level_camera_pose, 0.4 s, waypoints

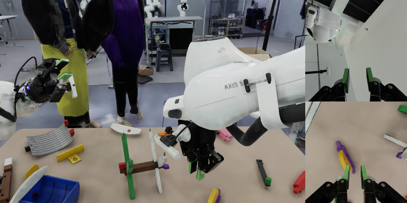R 108 428 455, -1 100 -1, -56 0 83, 25. L -245 186 602, 75 -55 -37, -25 -75 61, 36. Camera 567, -1 44 90, 100 2 0
R527607364499600499444500583025 L439546400575445463475425561036

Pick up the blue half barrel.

R519602364499600498463501593024 L435538405575445463475425561035
